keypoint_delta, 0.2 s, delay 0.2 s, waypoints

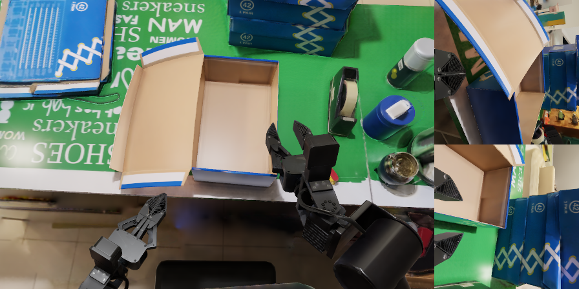R 151 636 266, -10 47 88, 99 0 11, 45. L -131 736 122, 44 34 83, 88 0 -47, 0. Camera 797, 0 94 34, 100 0 0

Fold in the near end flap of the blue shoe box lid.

R488517519522499507513500496 L509498517501500498493501502
